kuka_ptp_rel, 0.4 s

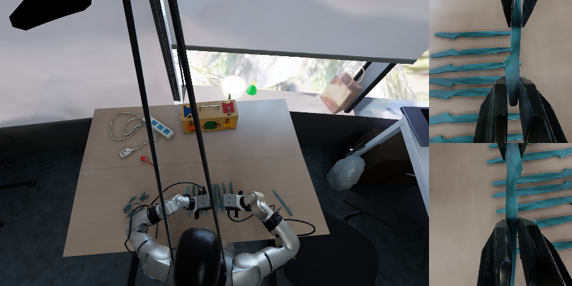R joints -48 -63 38 -20 27 38 65, 236 -83 72, -4 59 -81, 100 5 -1, 9. L joints -46 52 -41 -29 -44 48 -31, 231 -9 67, 12 -77 -62, -99 -15 0, 10. Camera 42 -28 1021, 47 3 -88, 9 -100 1

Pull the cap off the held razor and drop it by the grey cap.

R: PTP_REL {A1 1.55, A2 -0.66, A3 -1.47, A4 -1.48, A5 1.65, A6 2.33, A7 -2.07}
R: GRIP(0.0)
L: PTP_REL {A1 6.58, A2 11.66, A3 5.93, A4 0.29, A5 -0.34, A6 -9.17, A7 -8.61}
L: GRIP(0.0)
